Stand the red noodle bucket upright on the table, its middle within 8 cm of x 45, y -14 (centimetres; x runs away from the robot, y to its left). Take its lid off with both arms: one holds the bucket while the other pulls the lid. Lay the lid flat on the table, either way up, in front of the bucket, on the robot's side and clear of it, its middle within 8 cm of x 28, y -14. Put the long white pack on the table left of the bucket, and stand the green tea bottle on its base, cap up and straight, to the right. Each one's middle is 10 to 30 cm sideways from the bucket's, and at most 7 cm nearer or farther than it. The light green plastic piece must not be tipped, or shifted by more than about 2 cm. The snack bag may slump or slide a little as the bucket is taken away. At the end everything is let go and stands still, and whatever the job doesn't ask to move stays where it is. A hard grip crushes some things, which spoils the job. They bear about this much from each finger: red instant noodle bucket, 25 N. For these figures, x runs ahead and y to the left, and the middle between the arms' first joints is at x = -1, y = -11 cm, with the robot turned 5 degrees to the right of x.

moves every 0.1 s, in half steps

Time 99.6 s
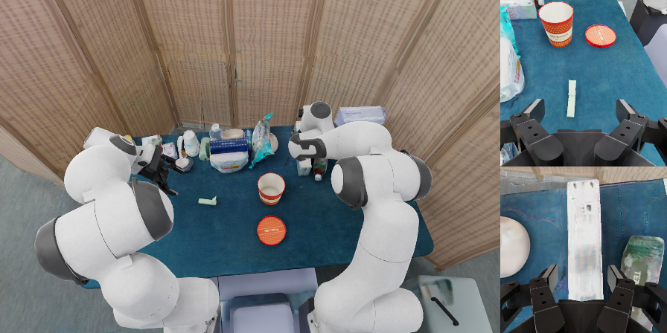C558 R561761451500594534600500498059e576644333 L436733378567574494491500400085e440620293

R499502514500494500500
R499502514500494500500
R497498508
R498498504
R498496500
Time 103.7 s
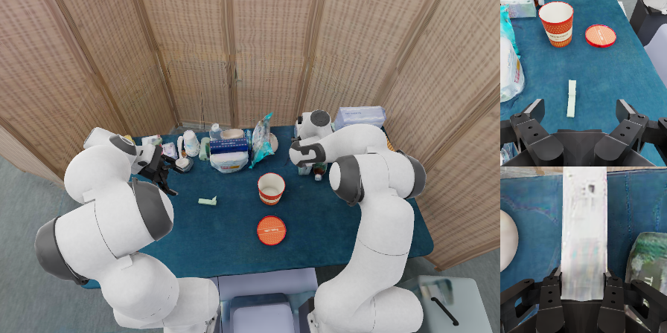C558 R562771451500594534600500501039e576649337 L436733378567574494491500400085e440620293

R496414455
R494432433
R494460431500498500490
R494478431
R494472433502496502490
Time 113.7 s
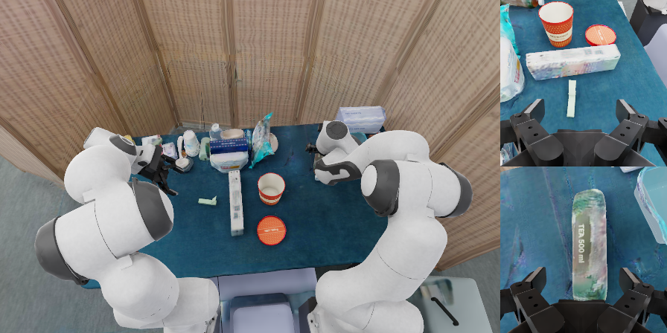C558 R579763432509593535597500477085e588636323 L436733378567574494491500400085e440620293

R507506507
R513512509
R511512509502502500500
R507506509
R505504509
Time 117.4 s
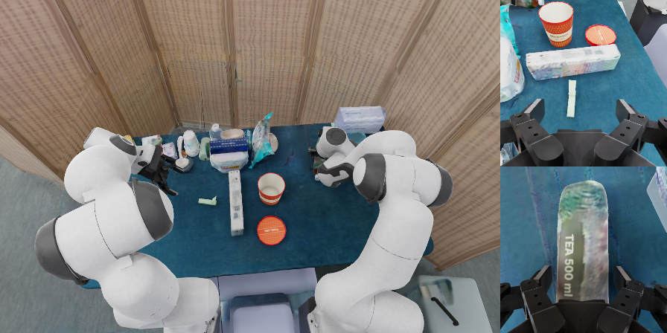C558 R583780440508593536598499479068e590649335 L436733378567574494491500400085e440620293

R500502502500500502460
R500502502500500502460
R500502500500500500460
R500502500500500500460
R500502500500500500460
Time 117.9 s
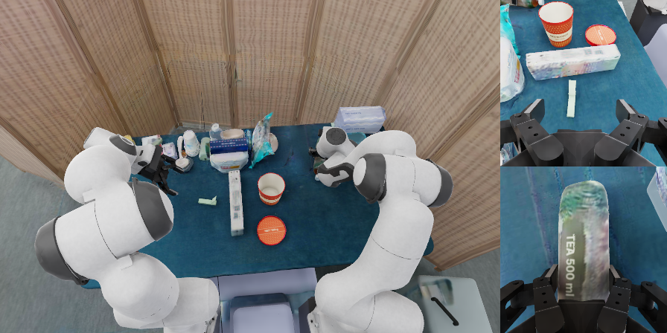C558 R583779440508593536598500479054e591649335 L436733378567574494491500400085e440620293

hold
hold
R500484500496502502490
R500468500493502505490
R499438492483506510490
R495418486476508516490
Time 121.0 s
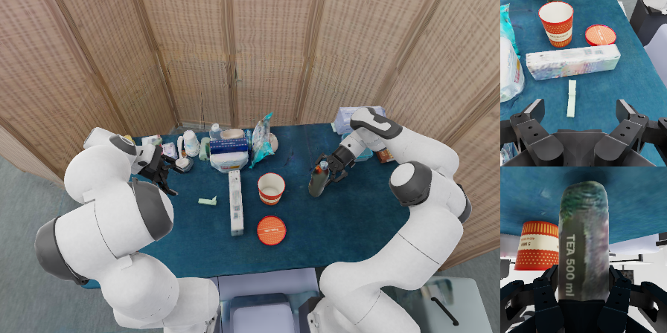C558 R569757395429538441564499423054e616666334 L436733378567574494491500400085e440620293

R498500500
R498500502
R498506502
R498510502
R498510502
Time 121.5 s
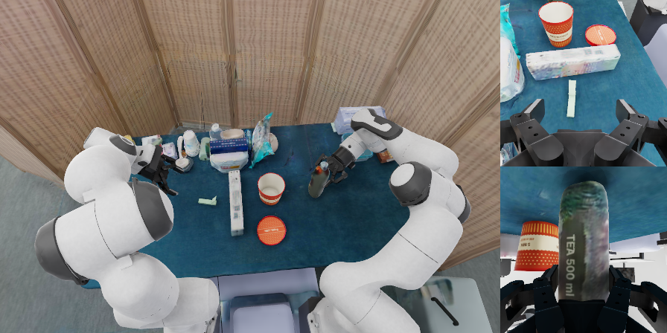C558 R570757395428537441564500423054e617668335 L436733378567574494491500400085e440620293

R498510502
R498510502
R498508502
R498508502
R498508502
R498508502
R498508502
R498508502
R498508502
R498508502
R498508502
R498508502
R498508502502500500531
R498508502502500500531
R498508502502500500531
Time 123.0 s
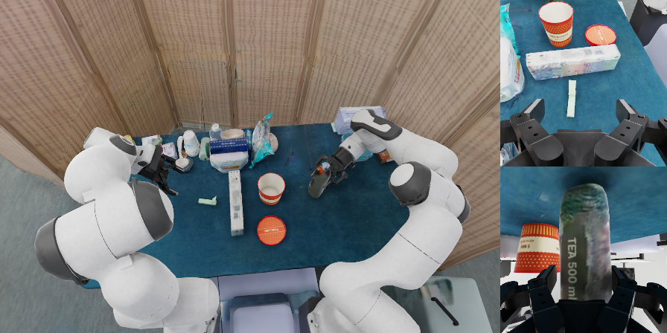C558 R569759395429537441564499423066e617668335 L436733378567574494491500400085e440620293

R498502502502500500524
R500498502502500500515
R500498502500500500507
hold
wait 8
R509494509
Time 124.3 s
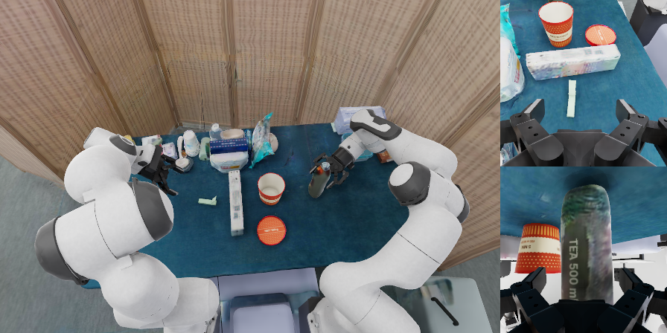C558 R569758395429537441564500423085e617669335 L436733378567574494491500400085e440620293

R521488516
R539478532
R549474539
R552458543
R548446541
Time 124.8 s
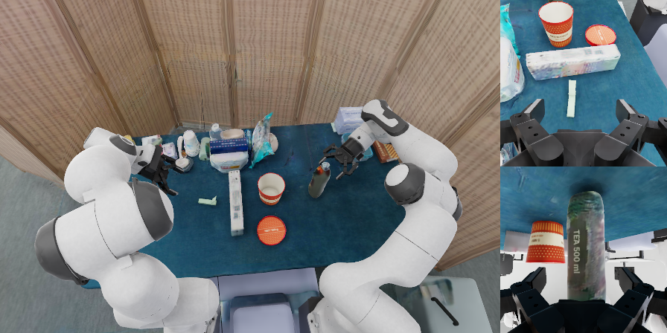C558 R580751404428537441563500423085e616674338 L436733378567574494491500400085e440620293

R541426534
R535418529
R519450516
R505486507
R494512499
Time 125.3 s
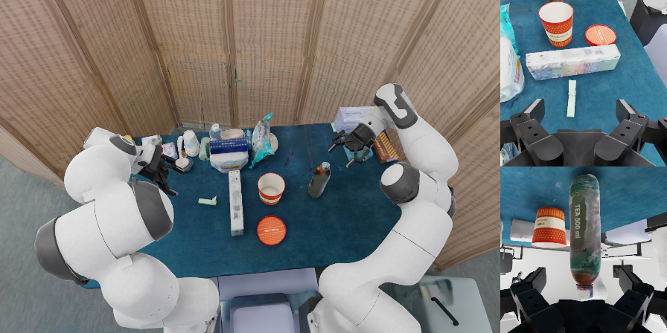C558 R585739408429537441564500423085e615676339 L436733378567574494491500400085e440620293

R496508500
hold
hold
hold
hold
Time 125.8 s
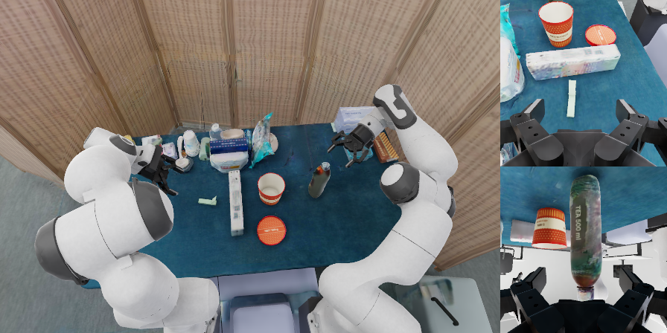C558 R585739408429537441564500423085e615676339 L436733378567574494491500400085e440620293

hold
hold
hold
hold
hold
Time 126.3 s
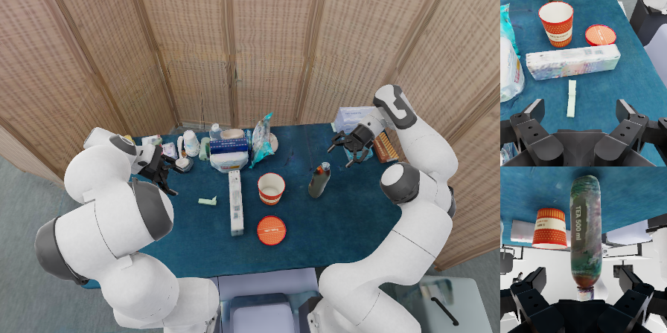C558 R585739408429537441564500423085e615676339 L436733378567574494491500400085e440620293

hold
hold
hold
hold
hold
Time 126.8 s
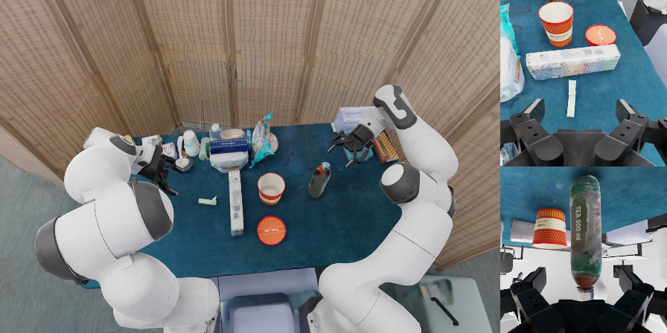C558 R585739408429537441564500423085e615676339 L436733378567574494491500400085e440620293

hold
hold
hold
hold
hold
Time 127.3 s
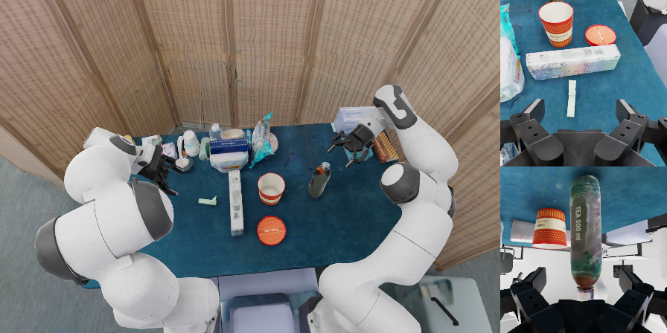C558 R585739408429537441564500423085e615676339 L436733378567574494491500400085e440620293

done
